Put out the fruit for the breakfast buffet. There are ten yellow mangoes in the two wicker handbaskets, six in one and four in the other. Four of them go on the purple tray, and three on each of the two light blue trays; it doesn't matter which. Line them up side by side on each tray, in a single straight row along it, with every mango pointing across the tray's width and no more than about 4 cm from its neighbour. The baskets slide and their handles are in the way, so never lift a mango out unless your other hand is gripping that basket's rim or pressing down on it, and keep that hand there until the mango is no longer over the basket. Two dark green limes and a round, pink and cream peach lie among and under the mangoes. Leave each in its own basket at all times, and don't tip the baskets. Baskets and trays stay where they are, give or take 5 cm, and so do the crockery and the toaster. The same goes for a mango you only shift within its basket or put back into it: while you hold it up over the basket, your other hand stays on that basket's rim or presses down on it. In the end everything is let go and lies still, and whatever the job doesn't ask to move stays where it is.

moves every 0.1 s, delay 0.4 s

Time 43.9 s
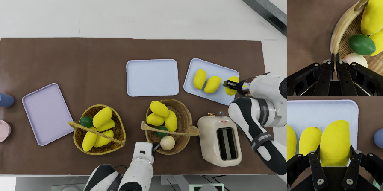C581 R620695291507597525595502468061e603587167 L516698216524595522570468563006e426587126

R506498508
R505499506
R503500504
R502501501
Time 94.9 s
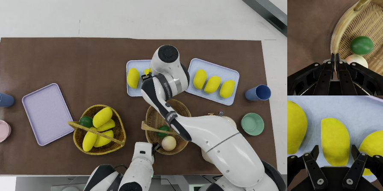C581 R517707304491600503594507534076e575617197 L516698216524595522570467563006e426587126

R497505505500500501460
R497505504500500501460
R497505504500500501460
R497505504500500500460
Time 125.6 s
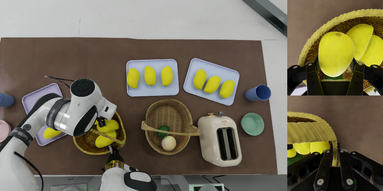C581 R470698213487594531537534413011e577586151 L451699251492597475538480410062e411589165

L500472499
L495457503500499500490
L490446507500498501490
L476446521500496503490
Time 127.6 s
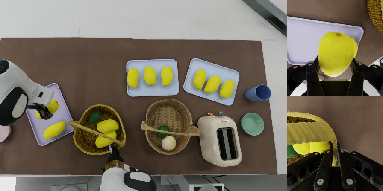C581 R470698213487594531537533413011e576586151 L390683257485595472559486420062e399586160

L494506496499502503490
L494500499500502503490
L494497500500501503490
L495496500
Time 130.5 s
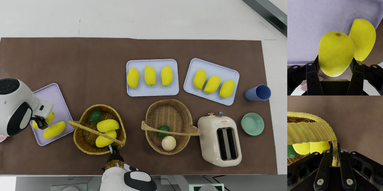C581 R470698214487594531537533413011e576586151 L378699247477592468556486418062e398586159

L501512506500500501514
L501511506500500501509
L501511506500501500509
L501512506
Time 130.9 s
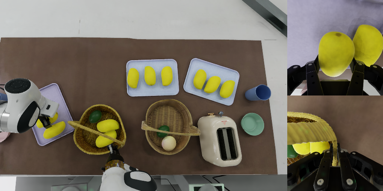C581 R470698214487594531537533413011e576586151 L378704247475591467556486418062e399587163

L501511505
L500509504
L499505503
L498501502
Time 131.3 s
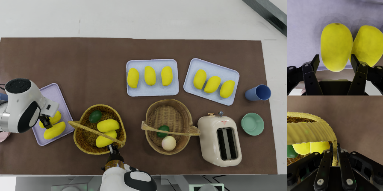C581 R470698214487594531537533413011e576586151 L379705247475591467556486418070e399587163

L498498502
L499497502
L500497501
L502486503
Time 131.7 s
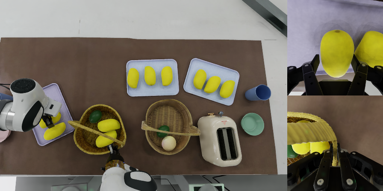C581 R470698214487594531537533413011e576586151 L379708248474591467555486418070e399588165

L503475504
L507460502500499498500
L511449499501499497500
L521440486503498491506
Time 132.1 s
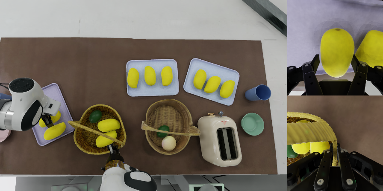C581 R470698214487594531537533413011e576586151 L378707249474591468555486418070e399588165

L530435474505497486506
L539437459506497480505
L544440449507497477500
L548451438508497475500
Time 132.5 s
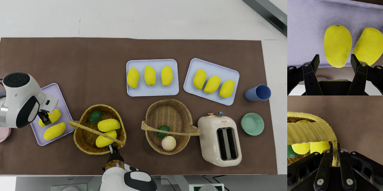C581 R470698214487594531537533413011e576586151 L379698252474591468556487418070e399587163

L551461431509498474500
L555474426511498476500
L559484425512498478500
L565495428515497482500
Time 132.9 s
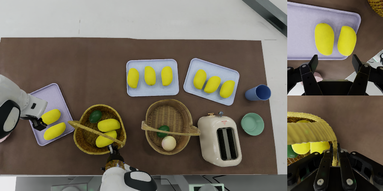C581 R470698214487594531537533413011e576586151 L388680246488595473557484420076e396584149

L569502433517494486500
L574509439518492488500
L576513443518492488500
L576521457516493484500
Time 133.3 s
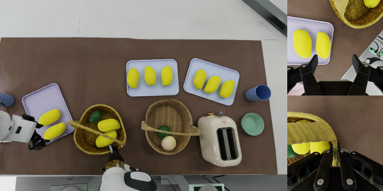C581 R470698214487594531537533413011e576586151 L401670230507598481556481419076e392584125

L575528469513494481500
L564535489506497476500
L554540506500501473500
L544544518496504473500
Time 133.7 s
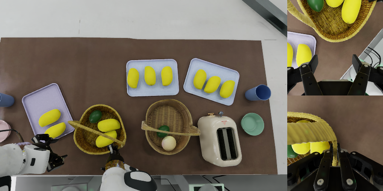C581 R470698214487594531537533413011e576586151 L421671217516599498560489420076e389590102

L538548527493506474500
L530543523493505482500
L524536517494504489500
L520521511496502493500
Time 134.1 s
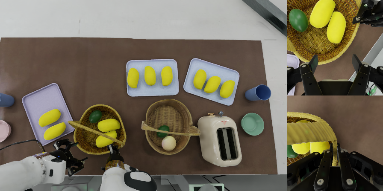C581 R470698213487594531537533413011e577586151 L438680215535593507559484421076e384593098

L518509506498501494500
L514501502500500494500
L511497500500500494500
L509496499500500494500
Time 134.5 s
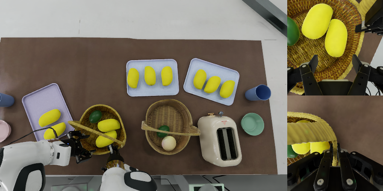C581 R470698213487594531537533413011e577586151 L444692220549587501552471419076e382587115

L509497499500500495500
L509497498500500495500
L510497498500500495500
L508498498500500495500
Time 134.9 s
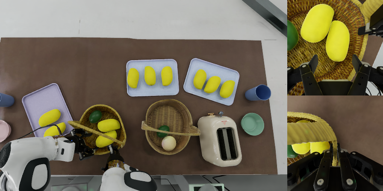C581 R470698213487594531537533413011e577586151 L446695222550587499551470419076e384585120

L505499498500500497500
L502500499
hold
hold
hold
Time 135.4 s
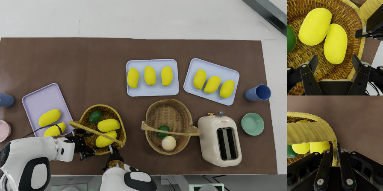C581 R470698213487594531537533413011e577586151 L448694222553585499549468419076e383585121

hold
L502504498
L504507498
L511519498
L517530498
L517533499
L514531500
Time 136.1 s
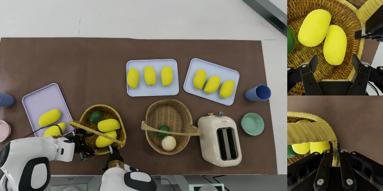C581 R470698213487594531537533413011e577586151 L449694222554584499549467419076e383585121

L509524502
L506516503
L504510503
L503505504
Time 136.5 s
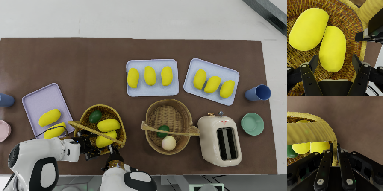C581 R470698213487594531537533413011e577586151 L453700221555583500549467419076e384584125

L503503503
L503503503
L503503503500501500460
L502503503500501500460
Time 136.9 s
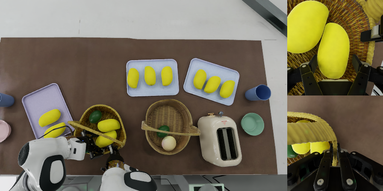C581 R470698213487594531537533413011e577586151 L455705220554584499550468419076e386583130

L502503503499500501460
L501503503499500501460
L501503503499500501460
L501503503499500501460
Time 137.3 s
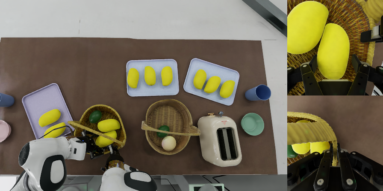C581 R470698213487594531537533413011e577586151 L455705220554584500549468419068e387583130

L501503503499500501460
L501503502
L500503502
L500503502
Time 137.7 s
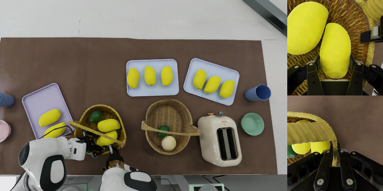C581 R470698213487594531537533413011e577586151 L456705221554584500549468419059e387583130

L500503502
L500503501
L500503501
L499503500
L499503500
L499503500
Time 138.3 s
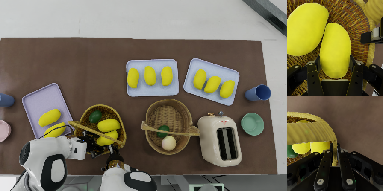C581 R470698213487594531537533413011e577586151 L456705221554584500549468419059e387583131

L499503499
L499503499
L499503499
L499503499499500501514
L499503499499500501514
L499503499499500501514
L499502499499500501509
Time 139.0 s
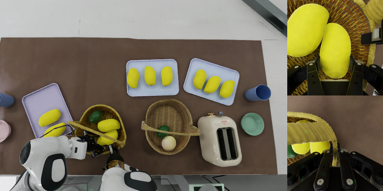C581 R470698213487594531537533413011e577586151 L456705221554584499549468419059e387583131

hold
L500497500
L500497500
L500497500
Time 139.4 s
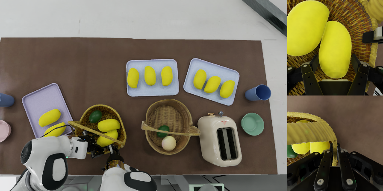C581 R470698213487594531537533413011e577586151 L456706221554584499549468419073e388583132

L500497500
L500497499
L500498499
L503499500
L506501501
L512505503
L517508505
L517509506
L515509507
L510509505500499500460
L506509503500499500460
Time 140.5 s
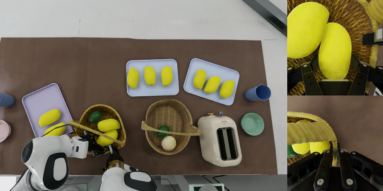C581 R470698213487594531537534413011e577586151 L457706222553585498549468419073e389583133

L503509501500499500460
L502510499500499500460
L502510499500499500460
L502510499500499500460
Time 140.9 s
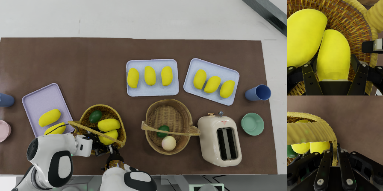C581 R470698213487594531537533413011e577586151 L460706223554584498549467419067e390583135

L501510499
L500510499
L499510498
L498510498
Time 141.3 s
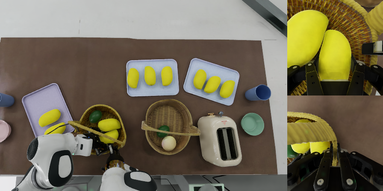C581 R470698213487594531537533413011e576586151 L461706224554584499549467420063e391583136

L498510498
L498510498
L498510498
L498510498
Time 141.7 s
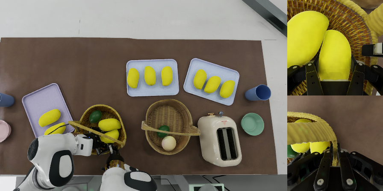C581 R470698213487594531537533413011e576586151 L462706224555584499550467420063e391583136

L498510498
L498510498
L498510498
L498510498
L491501497
L485493497
L478484496
L470476495501501502490
L464467492501500503490
R502501500 L463458489502499503490
R503502500 L463451484503498503490
R504503499 L463447480505498504490
R504503499 L458446476506497506490
R504503499 L454447474506497507490
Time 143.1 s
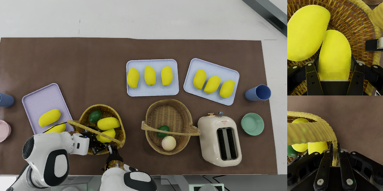C581 R469697213486594531537534413011e576586151 L456704225552585498550468420063e389583133

R504503499 L443448476507497508490
R504503499 L435449479507496508490
R504503499 L425456487506497507490
R504503499 L420463495504497506490
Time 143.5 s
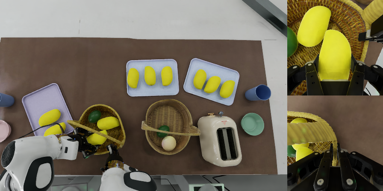C581 R469697214486594531537534413011e576586151 L448693223548588500552472419063e385585120

R504503499 L418472507502499503490
R504503499 L418478517501501501490
R504503499 L421484527501503501490
R503502500 L424489536500504502490
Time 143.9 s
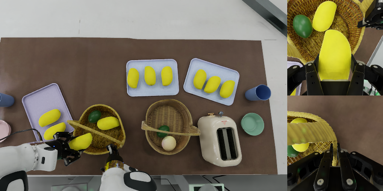C581 R469697214486594531537534413011e576586151 L432681221542590505555479419063e383590105

R502501500 L428494545501503504490
L431498551501503505490
L436505555501502504490
L441509558502501502490
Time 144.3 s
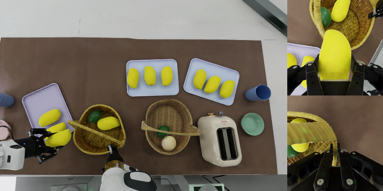C581 R470698213486594531537534413011e576586151 L411675227544589509555481419063e383590104

L447516560503499499490
L450521560504497498490
L453531555503497497490
L455538551503497497490
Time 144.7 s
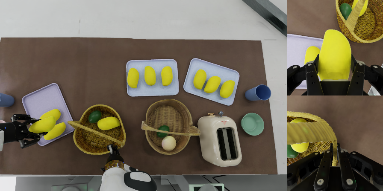C581 R470698213487594531537534413011e576586151 L393676242543590511554484417063e384585121

L465532536502498498490
L474523523
L484509512
L490497505
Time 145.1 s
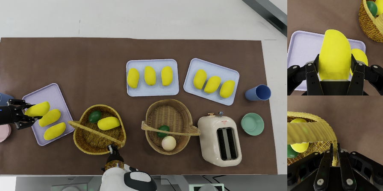C581 R470698213487594531537533413011e576586151 L381685260545588515555486418063e387584143

L491489501503499498490
L492485499503498498490
L492485498503498498490
L493485497503498497490
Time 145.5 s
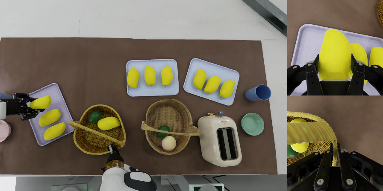C581 R470698213487594531537533413011e576586151 L375697267545588515556485418063e392586159

L493485497502499497490
L493485496502499497490
L495486496502499497490
L499488495502500497490
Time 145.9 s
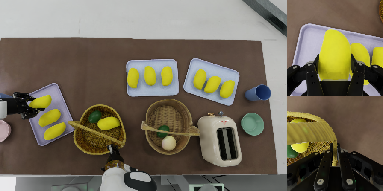C581 R470698213487594531537533413011e576586151 L375698268544589515556486418063e392587161

L503490495
L504493496
L504497496
L502501496
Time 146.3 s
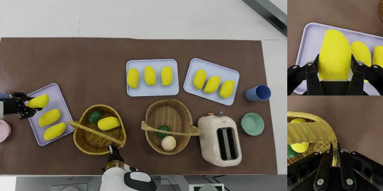C581 R470698213487594531537533413011e576586151 L372696268544588517557487419063e392586160

L501504497
L500504497
L500503499
hold
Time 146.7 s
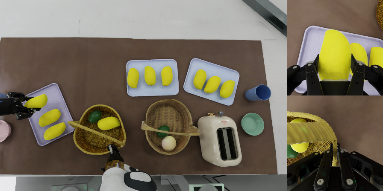C581 R470698213487594531537533413011e576586151 L373693268546587518557487419063e391586158

hold
hold
hold
hold
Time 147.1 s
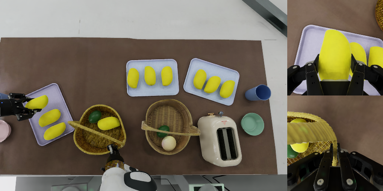C581 R470698213487594531537533413011e576586151 L373694267547587517557486419063e391586158

hold
hold
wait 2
L500508500499500501490
L500516500
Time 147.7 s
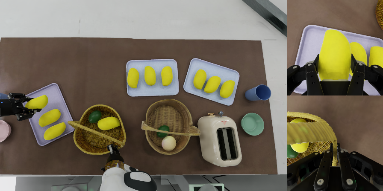C581 R470698213487594531537533413011e576586151 L373694267546587518557486419063e391586158

L499530500498500502490
L499541501498500503490
L497542503497500503490
L495539504497500503490
L494530506497500503490
L493523506498500502490
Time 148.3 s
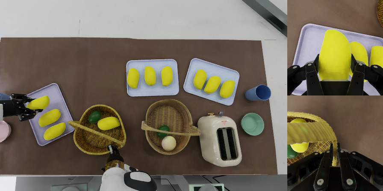C581 R470698213487594531537533413011e576586151 L374697266546587518557487419063e391586158

L494516506
L494512506
L494510506498499501514
L494510506498499501509
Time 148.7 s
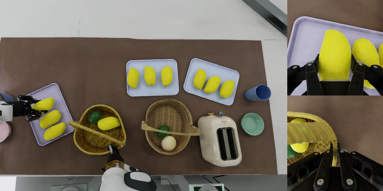C581 R470698213487594531537533413011e576586151 L374705266544588517557487419063e393587162

L494510506498499501509
L494510506
L495509506
L496506506
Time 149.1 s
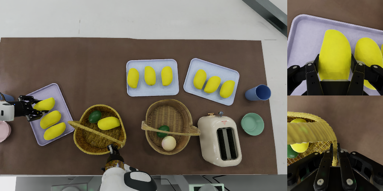C581 R470698213487594531537533413011e576586151 L374707266544588516556487418063e393588164

L497503505
L498500503
L500498501
L501497499
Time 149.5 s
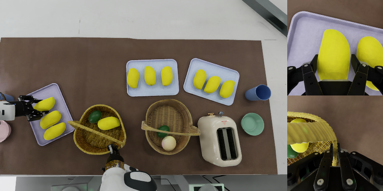C581 R470698213487594531537533413011e576586151 L373709266543589516557486419071e394588165

L502497498
L499485497
L496474496
L498462490499501498500
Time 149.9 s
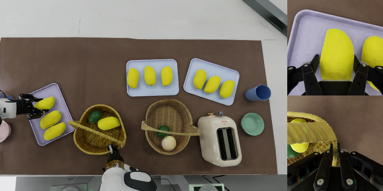C581 R470698213487594531537533413011e576586151 L372710268542590515558487419071e395589168

L502454482
L513452468496501498507
L523454458494501497507
L536459446493501496506
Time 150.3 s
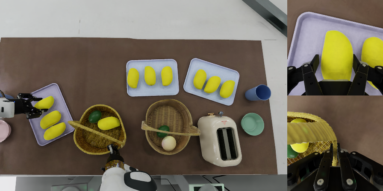C581 R470698213487594531537533413011e576586151 L372707269543589515557486419071e394589167

L546465438492502496500
L555470433493503496500
L559472430494504496500
L560474429496506497500
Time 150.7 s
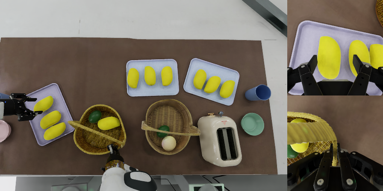C581 R470698213487594531537533413011e576586151 L374695264546588511555482419078e391586158

L559476428499507499500
L559480430506510502500
L559483432512513504500
L561491440520517508500
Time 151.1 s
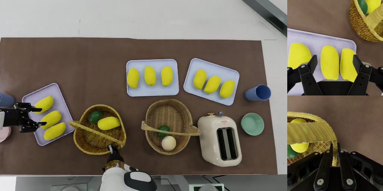C581 R470698213487594531537533413011e576586151 L389686250551586503551472419078e387584141

L562498448526519512500
L565506458527520514500
L569512465526520515500
L571517479523517513500
